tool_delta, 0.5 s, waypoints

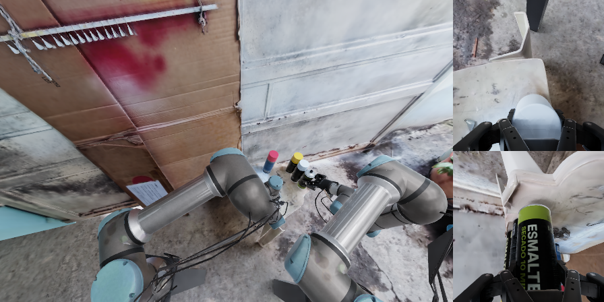R 481 1112 524, -57 50 64, -78 -10 -62, 67. L 191 1149 354, -4 100 -8, -95 -6 -31, 66. Camera 1213, -6 82 57, 100 7 0

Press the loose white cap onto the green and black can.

R500499499500500500460 L498475319503501495459
